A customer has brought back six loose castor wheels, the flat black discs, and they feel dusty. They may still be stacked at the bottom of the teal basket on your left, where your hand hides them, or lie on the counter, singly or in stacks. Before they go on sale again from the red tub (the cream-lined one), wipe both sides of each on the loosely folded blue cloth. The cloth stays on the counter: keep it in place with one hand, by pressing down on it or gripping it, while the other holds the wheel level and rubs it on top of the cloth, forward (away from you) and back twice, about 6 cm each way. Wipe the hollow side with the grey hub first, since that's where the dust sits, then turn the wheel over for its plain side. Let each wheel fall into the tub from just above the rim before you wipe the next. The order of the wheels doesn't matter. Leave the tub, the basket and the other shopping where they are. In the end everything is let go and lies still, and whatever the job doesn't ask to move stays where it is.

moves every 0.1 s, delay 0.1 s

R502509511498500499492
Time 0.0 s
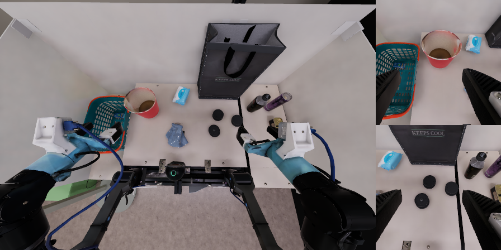C573 R562594273500567574600501499095 L421596280502567575600497499095

R503518522496499499492
R506527530494499498495
R508531534494498498500
R508531534494498498500
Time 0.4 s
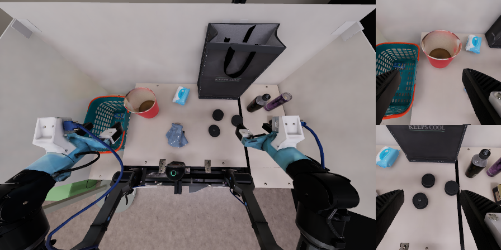C573 R563602280501572569600500500087 L421596280502567575600497499095

R510531532495498499500
R511532531495499499500
R513533530495499499500
R510525523496499499500
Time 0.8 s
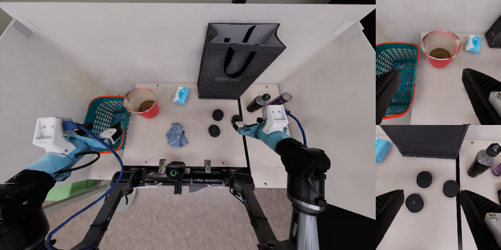C573 R566613290500577564600499501087 L421596280502567575600497499095

R511525521496499499500
R512529521496499499500
R515533523496500499500
R512527519497500500500
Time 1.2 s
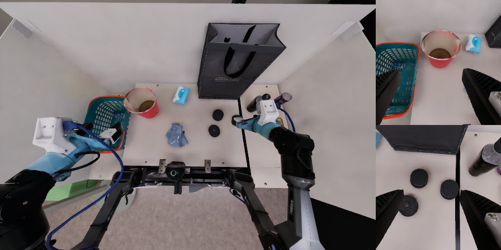C573 R570623296500581558600499502087 L421596280502567575600497499095

R513528518497500500500
R515530518496500500500
R517536519495500500500
R514529515497500499500
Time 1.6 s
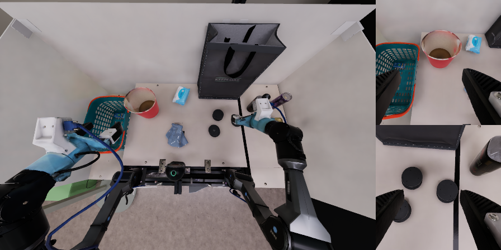C573 R574633302499584554600499502087 L421596280502567575600497499095

R515528513497500499500
R515528513
R515528513498500500500
R513525511498500500500
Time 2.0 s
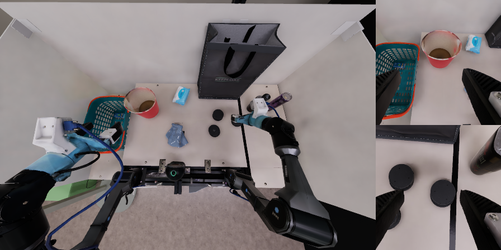C573 R578642305499586551600499503087 L421596280502567575600497499095

R510516507
R509513506
R508512505499501500500
R508513505
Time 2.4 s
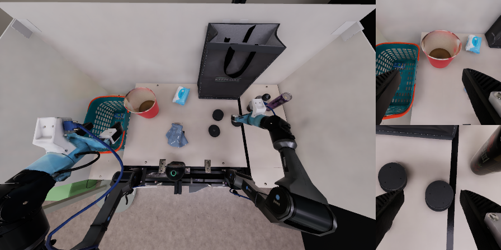C573 R580647307499587549600500503087 L421596280502567575600497499095

R507512504
R507510504
R507509503
R507509503499500499500
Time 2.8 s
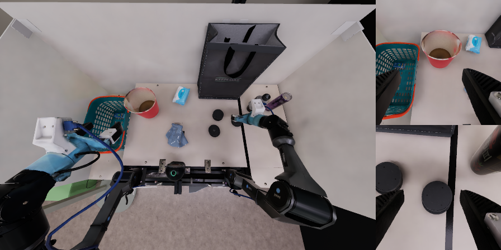C573 R581650308499587548600500503087 L421596280502567575600497499095

R506509503
R505507502
R505503502
R504501502
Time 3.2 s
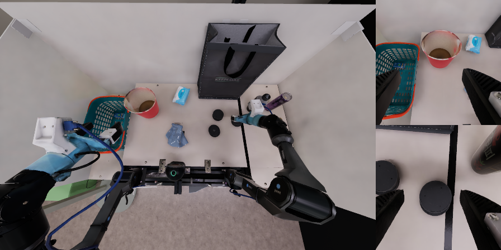C573 R582652309499588547600500503087 L421596280502567575600497499095

R504501501
R504501501
R504501501
R503501501
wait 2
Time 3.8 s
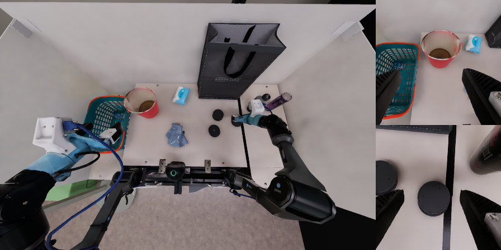C573 R583652309499588548600499503087 L421596280502567575600497499095

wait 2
R500512500
R500525500500501501500
R500531499
R499531498
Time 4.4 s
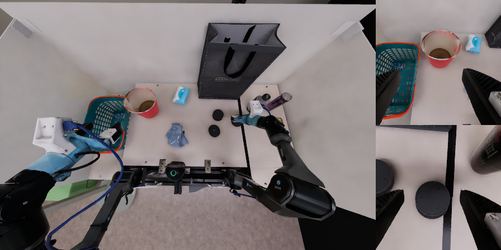C573 R583658309499588547600500502087 L421596280502567575600497499095

R499523499
R500517500
R500511500
R500508500
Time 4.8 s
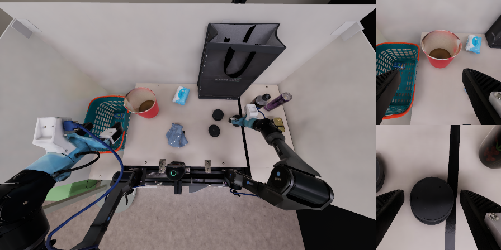C573 R583665309499588548600500502087 L421596280502567575600497499095

R499504499
R499502499
R499502499
R499501499
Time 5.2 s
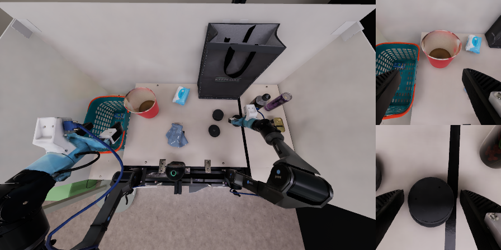C573 R583666309499588548600500502087 L421596280502567575600497499095

R499501499
R499501499
R499501499500500500468
R499501499500500500468
R499500499500500500481
R499500500500500500483
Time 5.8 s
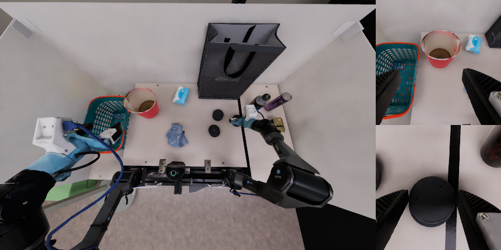C573 R583666309499588548600500502074 L421596280502567575600497499095

R499500500500500500483
R499500499500500500483
L505504505499503500460
L510509509498506500460
R500495500 L517514512495510500460
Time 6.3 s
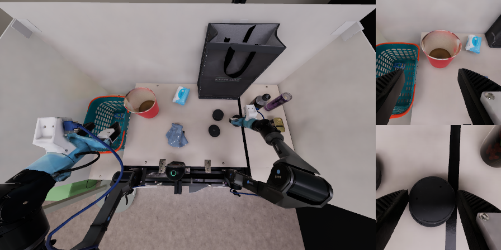C573 R583666309499588548600500502074 L422596280503567574600498497062

R500490500 L523518515494513499464
R499478500 L527520514493515498477
R499466501 L530522513492516498491
R500455503 L529522511492516498500
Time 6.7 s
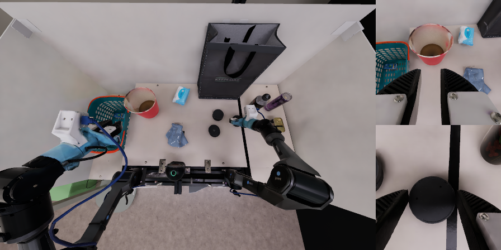C573 R582663308499589546600501501074 L429603283514573567598496483027

R502449504 L528521510492515498500
R502458502 L523516507495512498500
R488467503501495499490 L525518506494513497500
R474475505502490499490 L527520506494514496500
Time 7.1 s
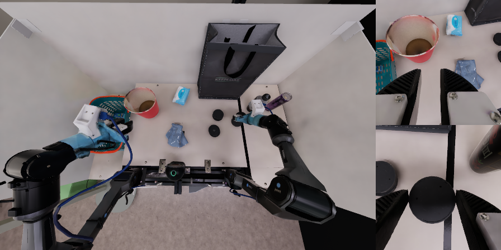C573 R582651309499588547600501502074 L436608285524578558595493470027

R462482505502486499490 L528521507494515496500
R457487505502484499490 L527520506494514495500
R461490505502485499490 L524516505495512496500
R461492503502485499490 L522515504495511496500
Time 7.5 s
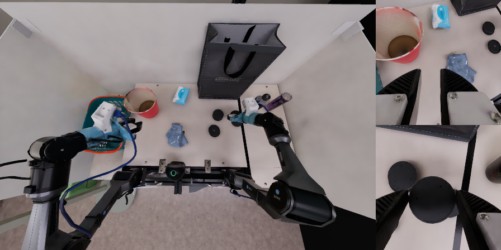C573 R569649310491588546598500517074 L443615287535581547589486456027

R459492501501484500490 L522514503496510495500
R456493500501484500490 L522514503496510495500
R468493500501488500490 L517510502497508496500
R469494498501488500490 L517510501498508496500
